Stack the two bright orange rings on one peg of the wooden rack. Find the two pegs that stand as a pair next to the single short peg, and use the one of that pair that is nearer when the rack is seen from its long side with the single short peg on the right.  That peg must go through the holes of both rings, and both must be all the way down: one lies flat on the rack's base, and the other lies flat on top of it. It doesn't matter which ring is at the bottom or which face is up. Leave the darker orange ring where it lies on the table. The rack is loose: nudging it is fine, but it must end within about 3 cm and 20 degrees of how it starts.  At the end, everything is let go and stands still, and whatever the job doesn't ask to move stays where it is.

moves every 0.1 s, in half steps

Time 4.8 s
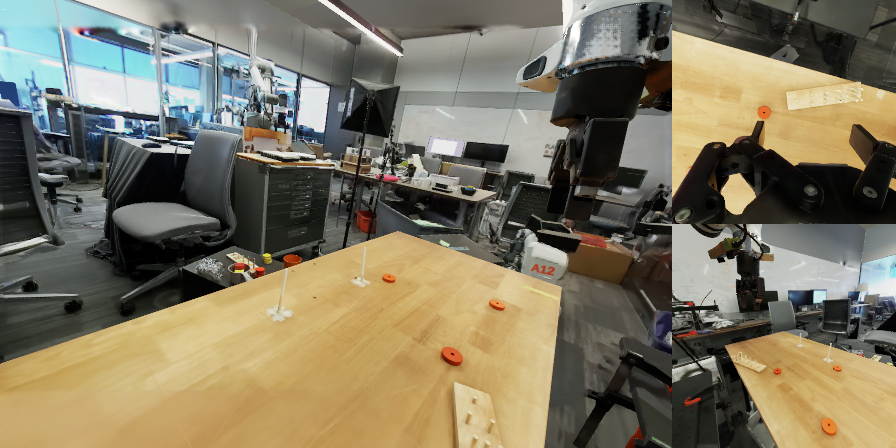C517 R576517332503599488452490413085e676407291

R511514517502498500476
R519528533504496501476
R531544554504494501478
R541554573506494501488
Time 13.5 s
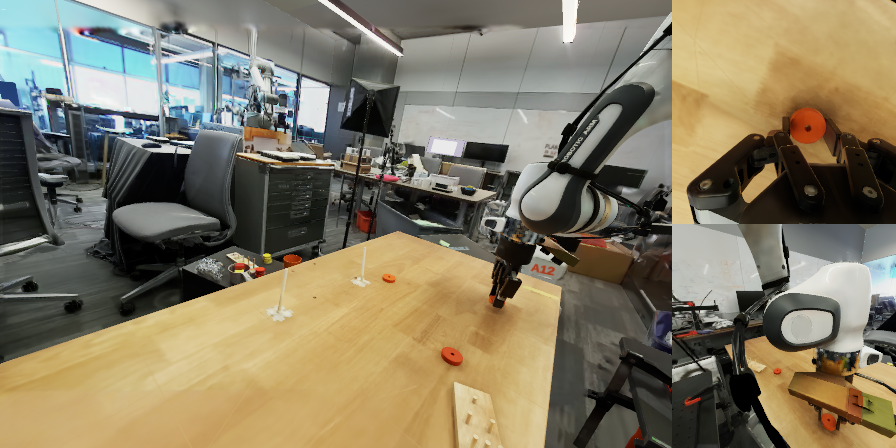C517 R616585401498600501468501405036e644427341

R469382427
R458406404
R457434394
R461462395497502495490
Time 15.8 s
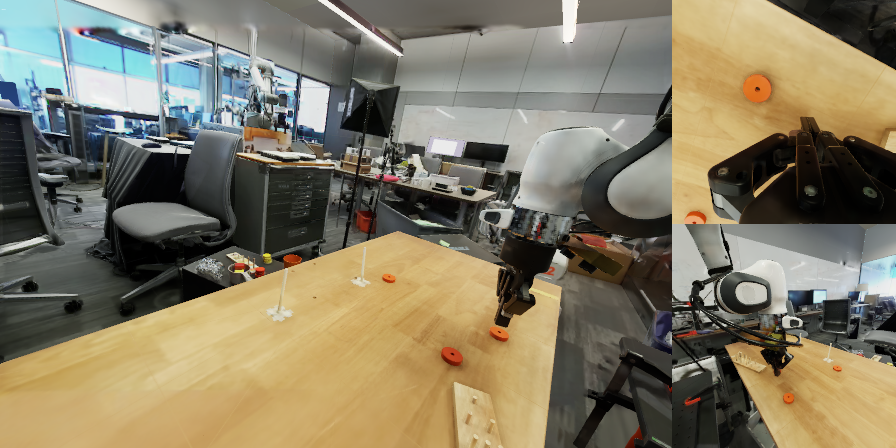C517 R591574360500600499468499405002e642416318

R509508514500500498540
R517518526500500498540
R526526541502502498540
R533536553502502498540
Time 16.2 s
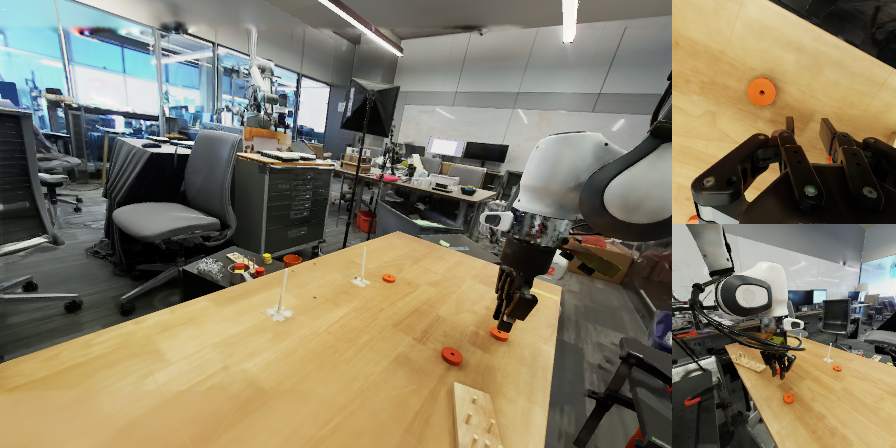C517 R593576362500600499468499405034e641417320

R537542556502502498531
R533542553500500498522
R521532542500500498514
R515528534500500500506
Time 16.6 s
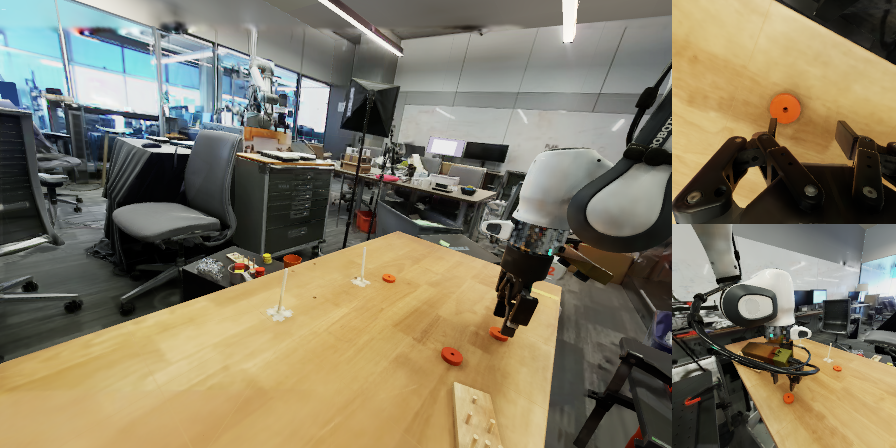C517 R598581367500600500468500405061e639420325

R510524529
R508520527
R507518522
R504516519
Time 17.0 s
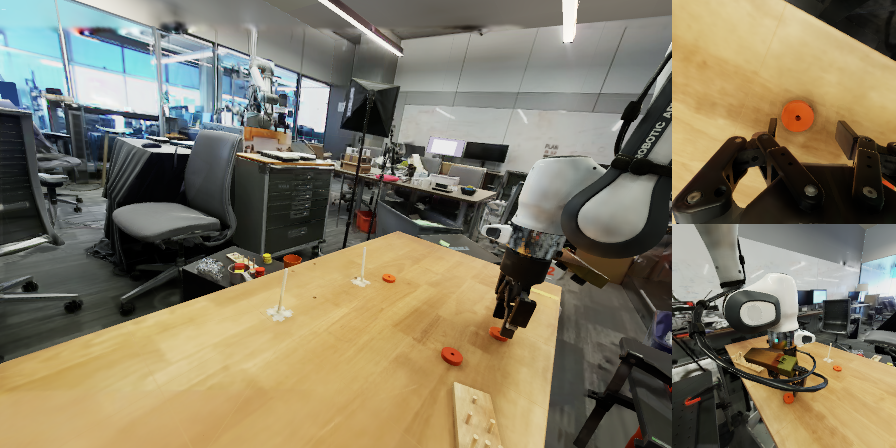C517 R600584370500600500468500405061e638422328

R502514517
R504510511
R505508503
R503504503
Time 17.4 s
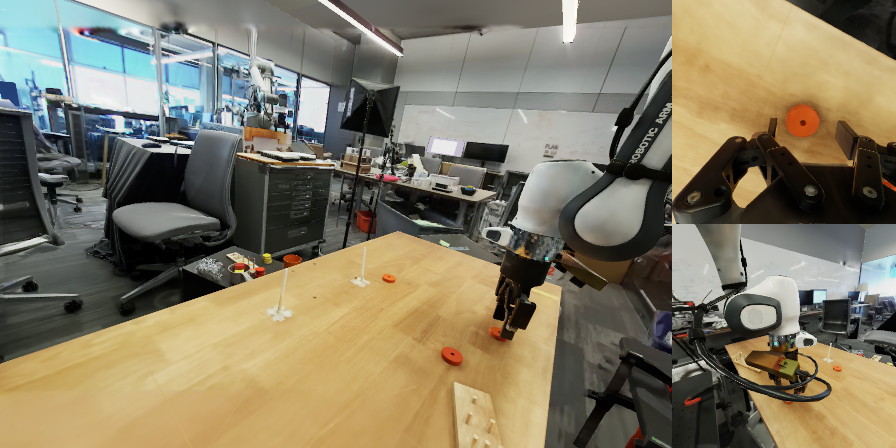C517 R601585371500600500468500405061e638423329

hold
hold
hold
R501506504500502500489
R500510508500502500489
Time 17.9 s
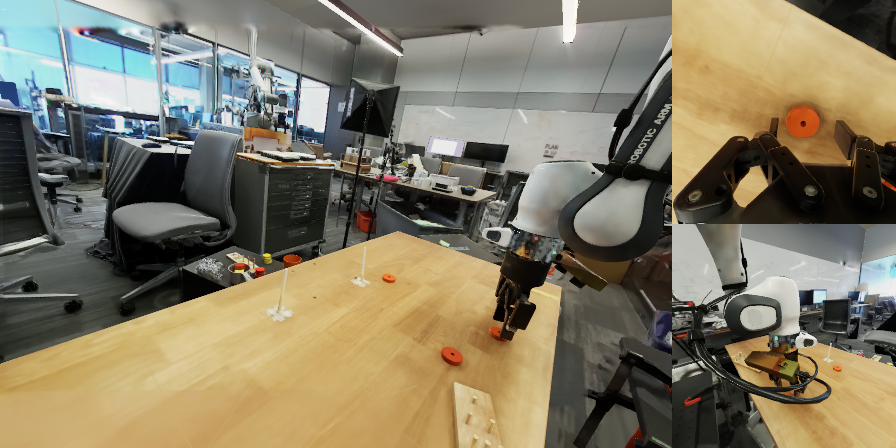C517 R601586371500600500468500405054e638423330

R500512508500502500491
R498516510
R497518512
R495516513
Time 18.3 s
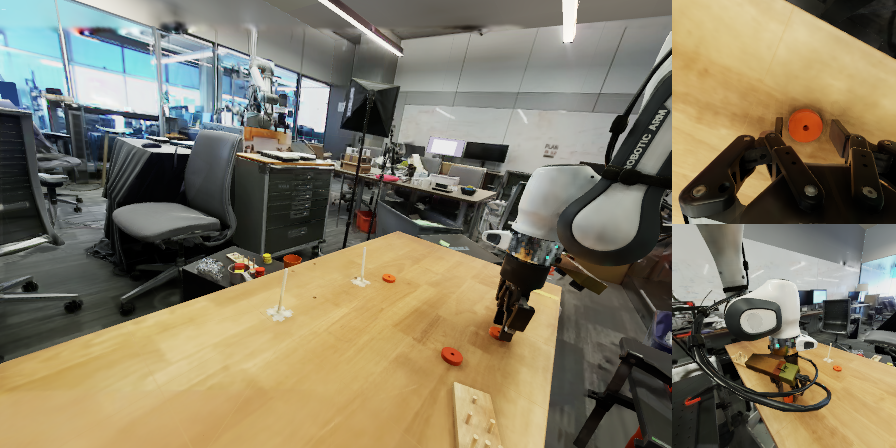C517 R602587371500600500467500406050e637424331

R493514511
R494514509
R494512507
R494512507
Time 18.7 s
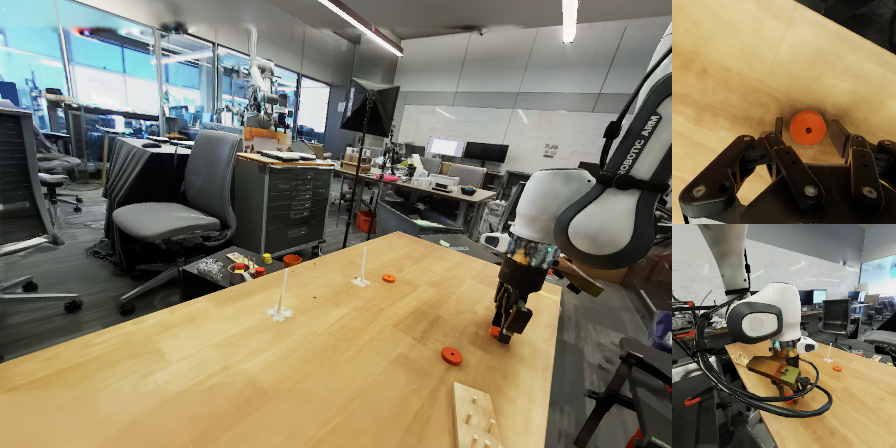C517 R602589372500600500467500406050e636425332

R494512507
R494512507
R494514507
R494514507
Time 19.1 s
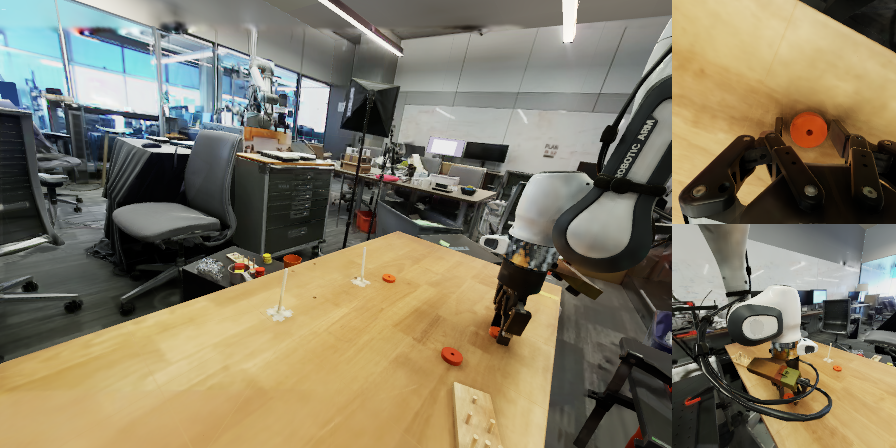C517 R602590372500600500467500406050e635426333

R494514507
R494518507
R494520507
R500500500
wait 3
R500498500500500500460
R500498500500500500460
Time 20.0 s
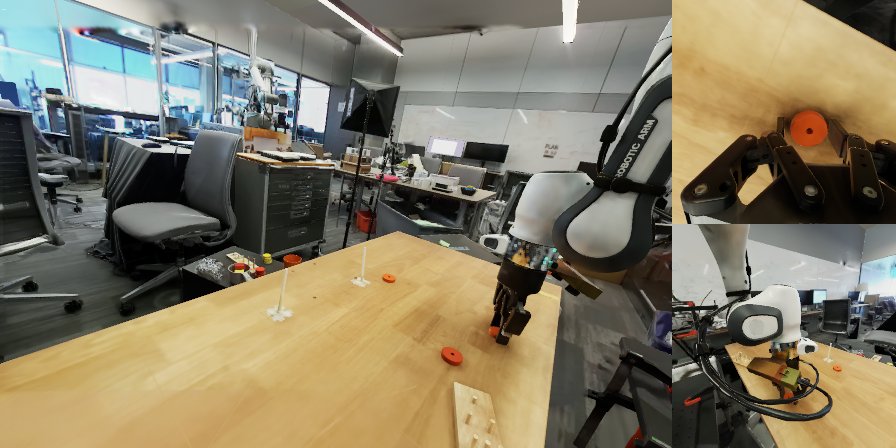C517 R601590372500600500467500405042e635426333

R502498500500500500460
R504496499500500500464
R506494499500500500465
R506492499500500500465
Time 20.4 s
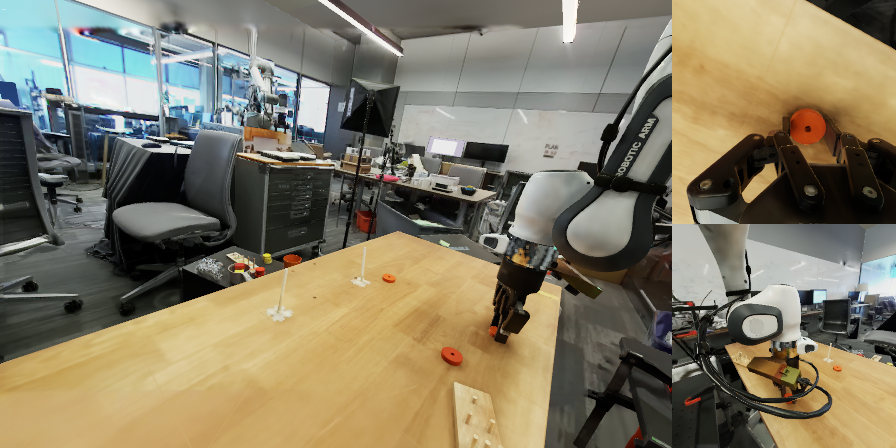C517 R601589372500600500467500405036e635426333

R505480497500500500465
R503466497
R502438492
R499412485
R486394456
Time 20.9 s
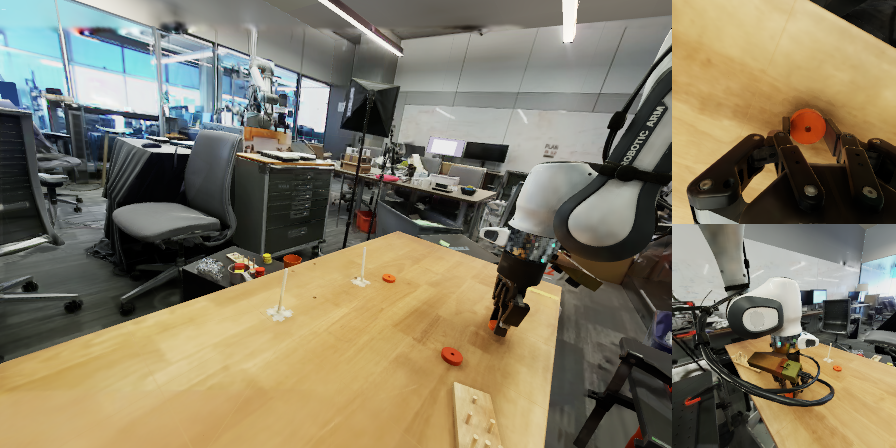C517 R600584372499600501468500405036e638423329

R471384430
R462408407
R460436398
R465464402
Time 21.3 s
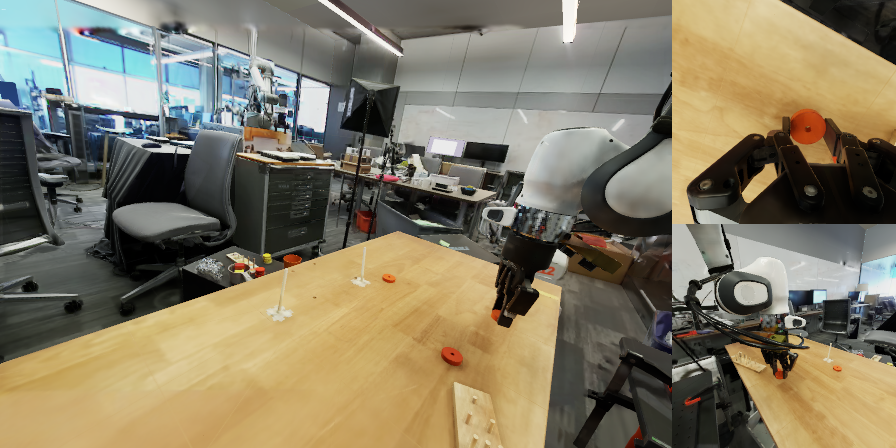C517 R591573361498600500469500405036e643416318

R468480408499504494490
R465488412499504494490
R462488415499504496490
R458488414
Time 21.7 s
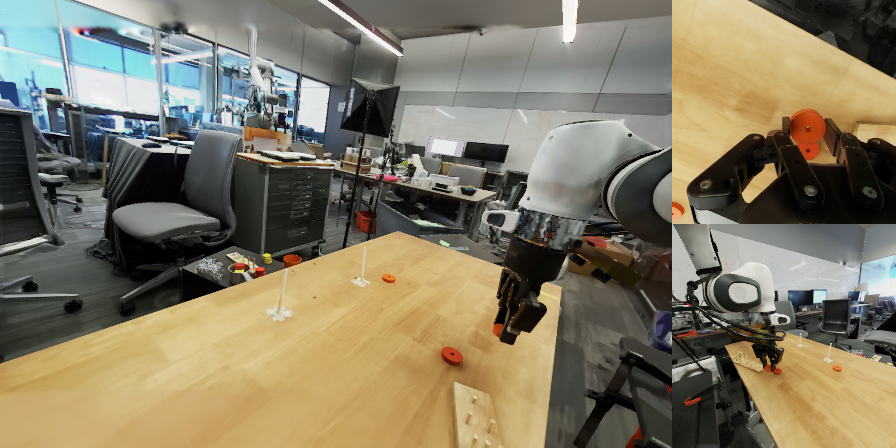C517 R584573348498600500468499405036e642415313

R458488414
R458488416
R455488418
R451488419
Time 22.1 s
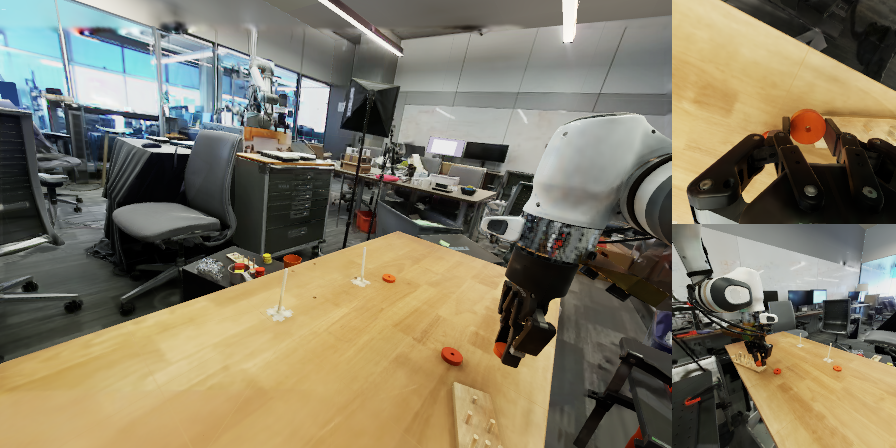C517 R577572335498600499468499405036e640415310

R448490420503504497490
R448498422503504495490
R450504425501504494490
R456512434501504494490
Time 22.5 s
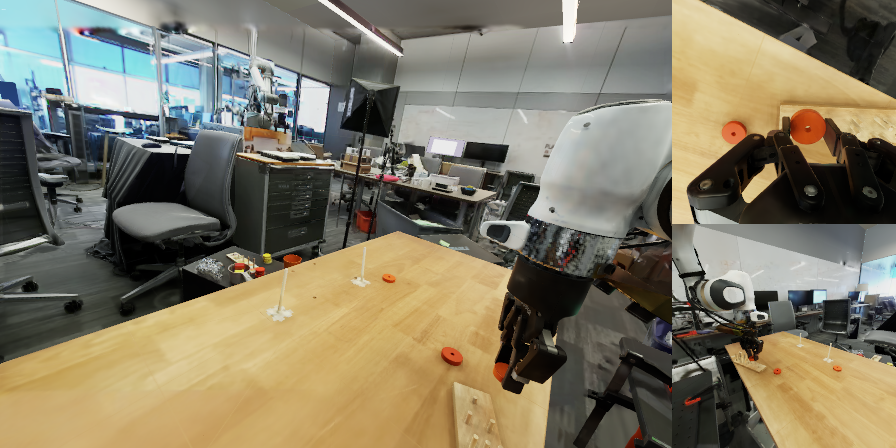C517 R570572323498600499468498405036e638415306

R462514450501502494490
R473524467501502494490
R480530479503502495490
R485532486503504495490
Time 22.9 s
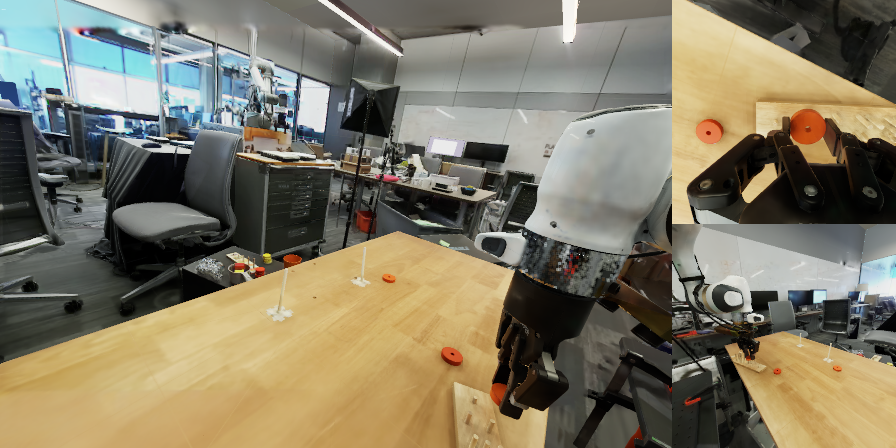C517 R566574317499600499468498405036e634417305

R486530489503504497490
R485524493
R486522497
R488522497
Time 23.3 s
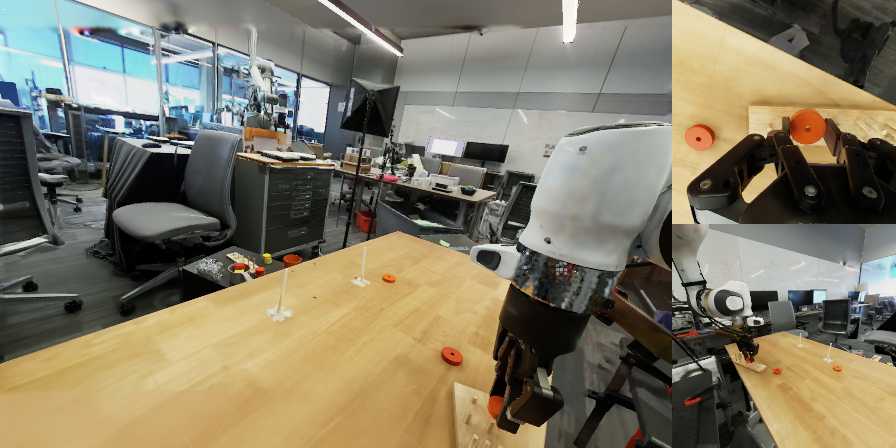C517 R566578315500600498467498405036e630419305

R490516500
R496512499
R502506498
hold
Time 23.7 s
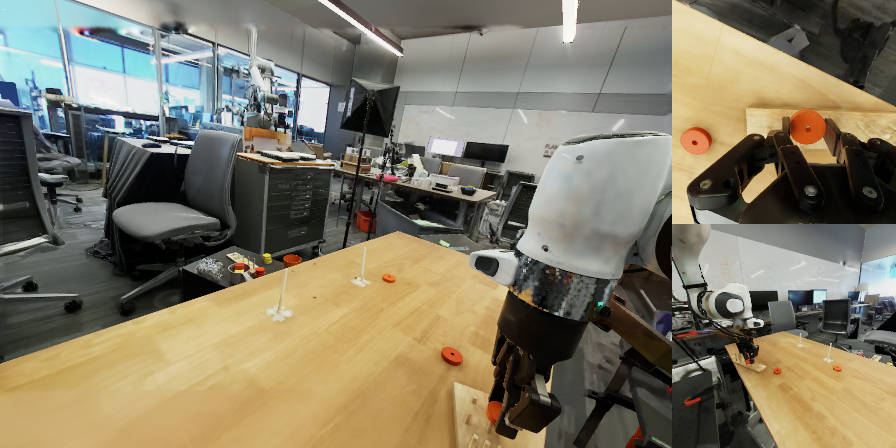C517 R566580315500600498467498406036e629420306

hold
hold
hold
hold
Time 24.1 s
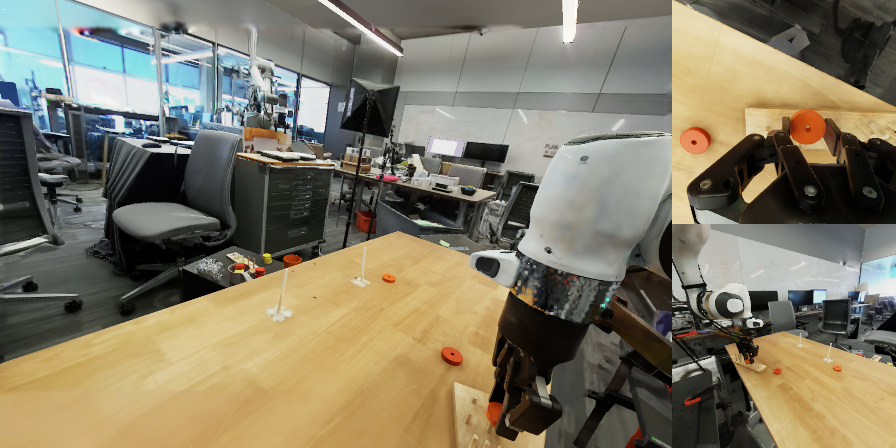C517 R565580315500600499467499406036e629420306

hold
hold
R503500503
hold
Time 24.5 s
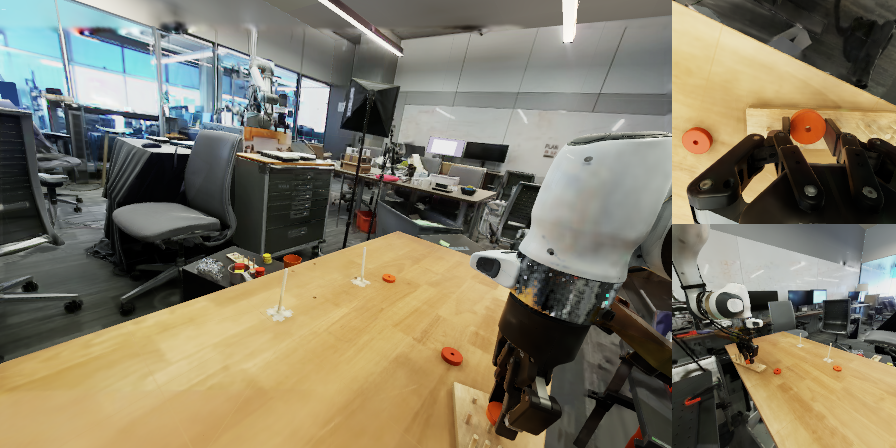C517 R566580315500600500466500406036e628420305

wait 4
R496504501
R491508502
R488512506
R486514507
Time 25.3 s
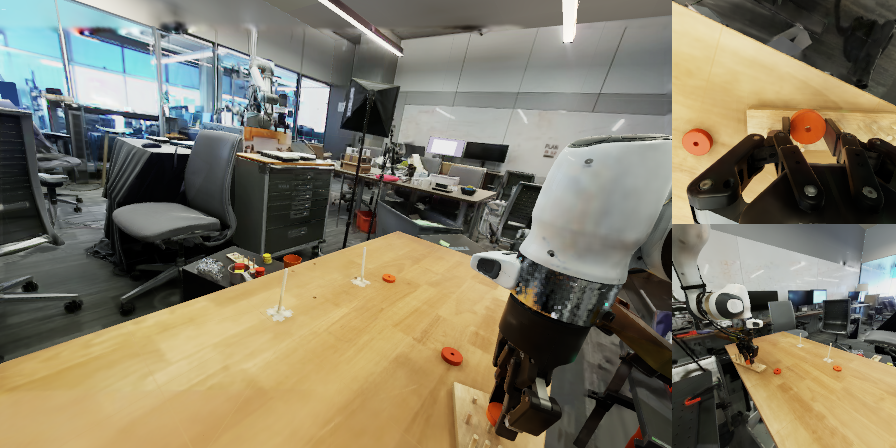C517 R566580315500600500466500406036e628421305

R486512507
R485510505
R485508505
R487506505
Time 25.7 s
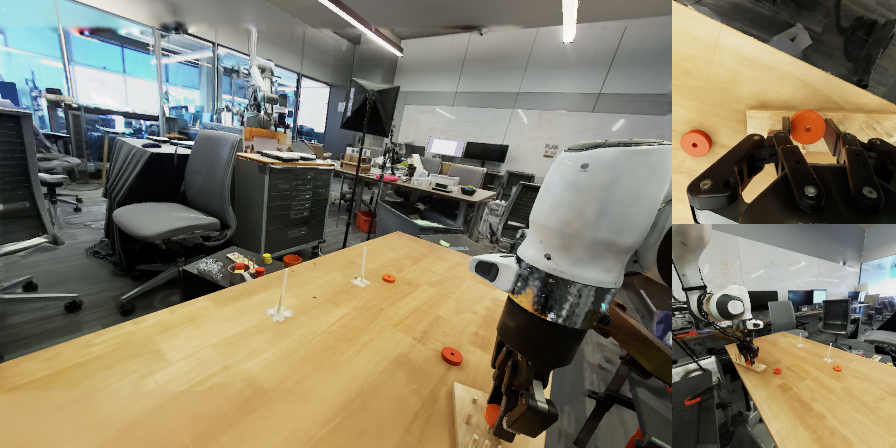C517 R566581315500600500466500406036e627421305

R487504503
R487504503
R489504504
R493504503
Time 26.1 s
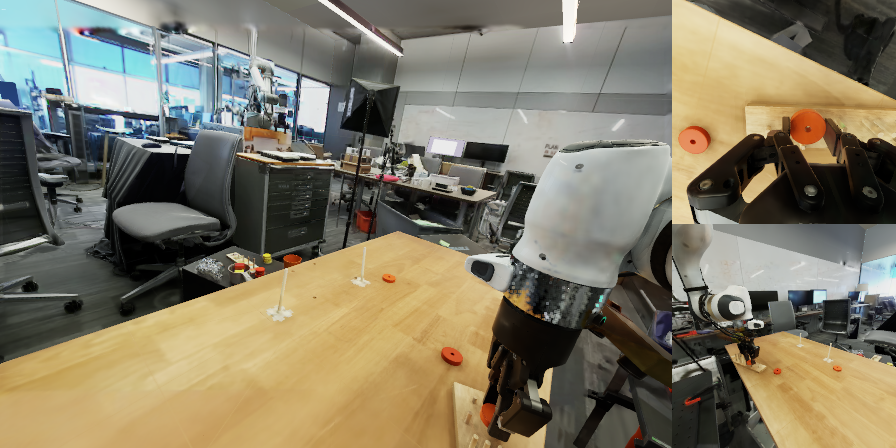C517 R564581316499600500466500406036e626422306

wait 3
R504500501
R504500501
R504502501
R503502503
R502506502
R501508504
R499512504
R497516503
R497522505
R500500500
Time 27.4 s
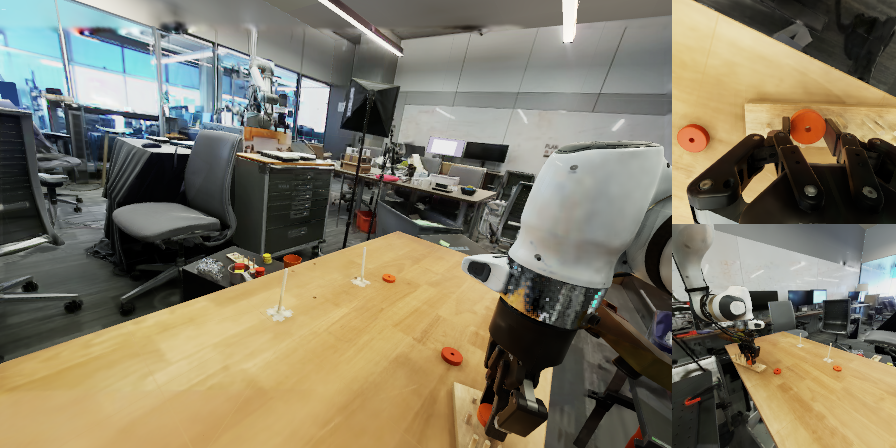C517 R564582316500600500466500406037e626422306

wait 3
R513490499
R523482499
R523482499
R523484499
R515486499
R506486501
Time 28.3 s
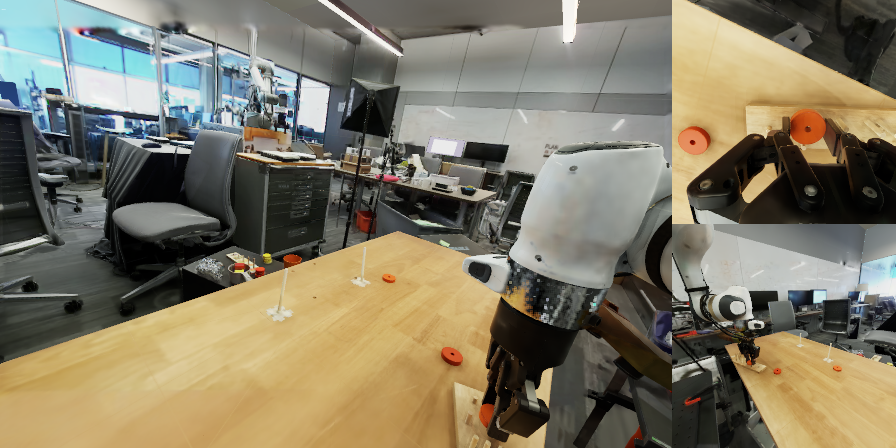C517 R564582316501600500466500406037e626422306

R500488502
R495490503
R497494503
R500498502
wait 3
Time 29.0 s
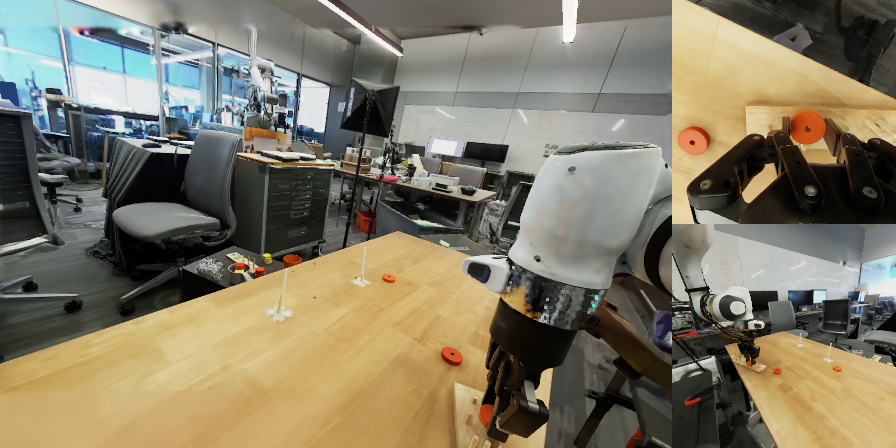C517 R564582316501600500466500406037e626422306

hold
hold
hold
hold
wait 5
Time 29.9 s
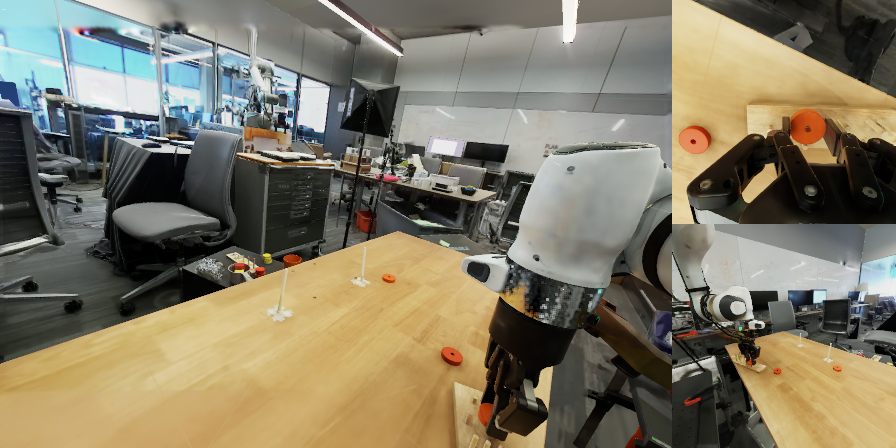C517 R564582316500600500466500406037e626422306

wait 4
R504500499
R505500497
R505500497
R505500497
R505500497
hold
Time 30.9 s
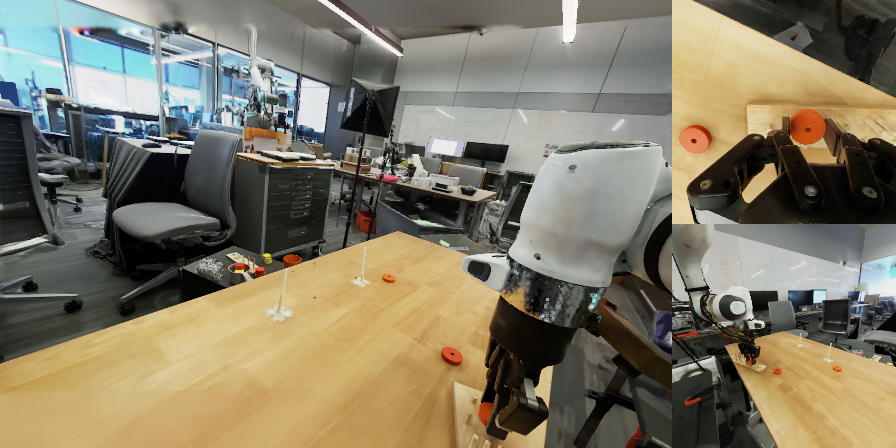C517 R564582316500600500466500406037e626422306

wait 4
R494502499
R492504500
R490508500
R489510502
R487514501
R487518501
R485524501
R485530503
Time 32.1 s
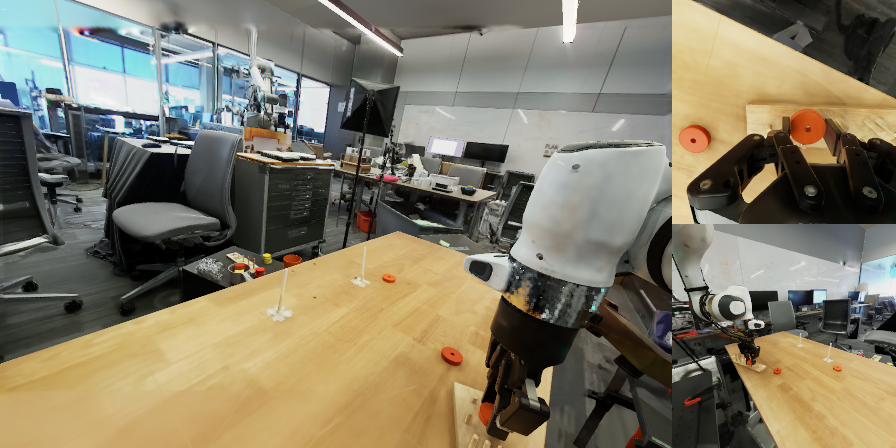C517 R564582316500600500467500406037e626422306

R485530503
R485532503
R483534502
R483532502
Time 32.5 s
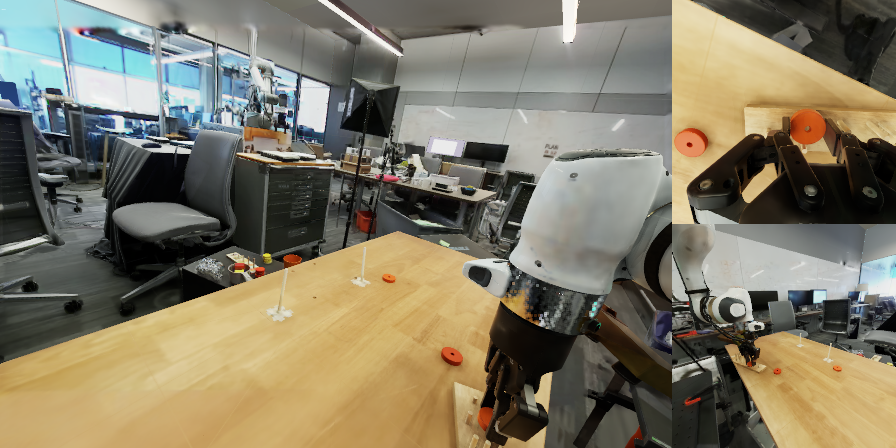C517 R564584316500600500467500406037e624423306

R483534504
R483536504
R485536505
R485538505
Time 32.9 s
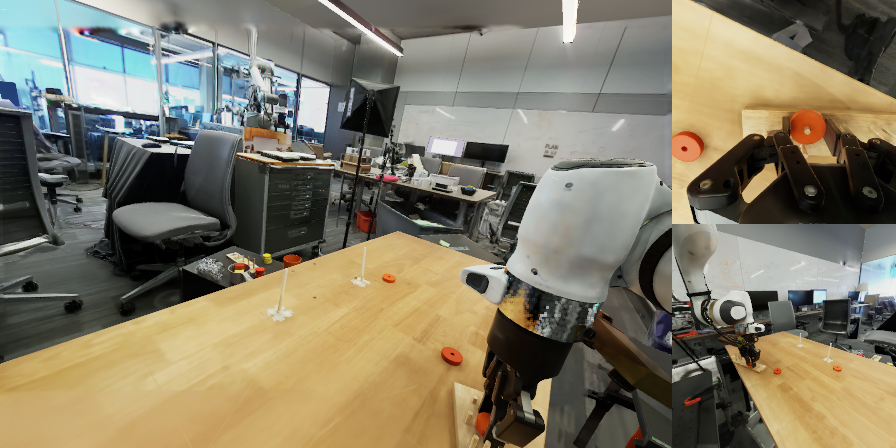C517 R564586316499600500467499406037e623425307

R485538505
R485538505
R500500500
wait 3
R500500500500500500514
